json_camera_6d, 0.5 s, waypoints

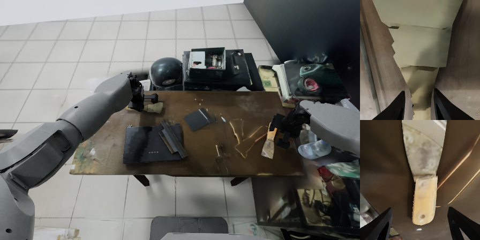R 447 54 809, 6 41 91, -90 -37 22, 65. L -209 -65 931, 1 45 89, -1 89 -45, 32. Base. Head 0 60. Camera 799, 0 -49 -87
{"right": {"position": [0.447, 0.054, 0.809], "rotation": [-0.429, 0.834, -0.346, -0.901, -0.372, 0.221], "gripper": 0.065}, "left": {"position": [-0.209, -0.065, 0.931], "rotation": [1.000, 0.003, -0.012, -0.008, 0.893, -0.450], "gripper": 0.032}, "base": [0.000, 0.000, 0.000], "head": [0.000, 1.055]}

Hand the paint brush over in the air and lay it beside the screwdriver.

{"right": {"position": [0.445, 0.053, 0.811], "rotation": [-0.417, 0.844, -0.337, -0.907, -0.361, 0.218], "gripper": 0.065}, "left": {"position": [-0.209, -0.064, 0.932], "rotation": [1.000, 0.008, -0.011, -0.012, 0.894, -0.448], "gripper": 0.054}, "base": [0.000, 0.000, 0.001], "head": [0.000, 1.058]}
